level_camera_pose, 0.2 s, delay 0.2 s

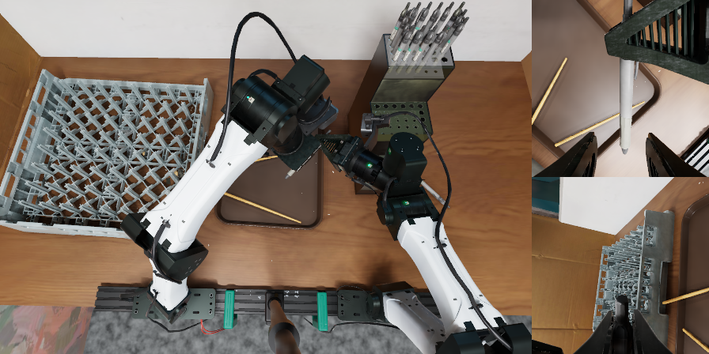R 111 637 309, -75 25 61, 36 93 7, 10. L 59 600 268, 29 94 15, 67 -9 -73, 29. Camera 906, -1 94 34, 100 1 0
R528659327425525561536593507010 L515650317529594515567491427029

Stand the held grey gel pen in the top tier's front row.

R547636334441527576567569527000 L513650317529594515567491426030
